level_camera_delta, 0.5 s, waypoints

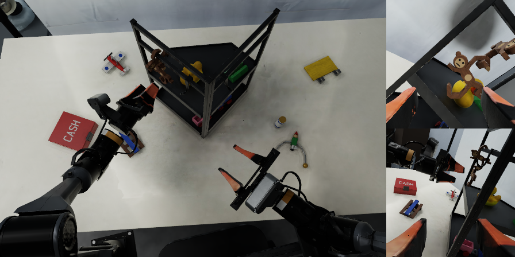R 84 638 131, -75 13 64, 59 -30 75, 58. L -128 657 327, 51 3 86, 58 -75 -32, 70. Camera 874, -1 95 31, 100 1 0

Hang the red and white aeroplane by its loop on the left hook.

R467589473435466500501 L438540553458449463495
